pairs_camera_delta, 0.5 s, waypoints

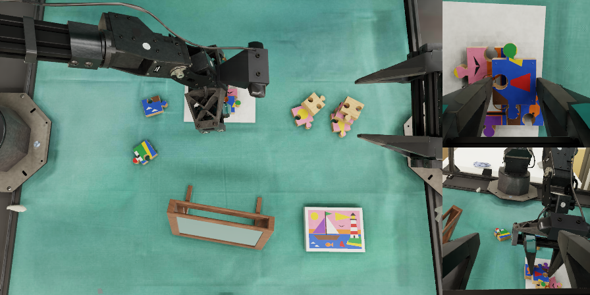R 188 -50 412, -100 2 5, -2 -100 3, 65. L 5 -89 649, 35 19 92, 2 98 -21, 35. Camera 664, 0 -19 -98

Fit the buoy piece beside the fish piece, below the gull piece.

R: position x=+0 y=+0 z=+0 | L: position x=+10 y=+8 z=+0 rotation rx=+1.0 ry=+2.4 rz=-0.7 grip=-11
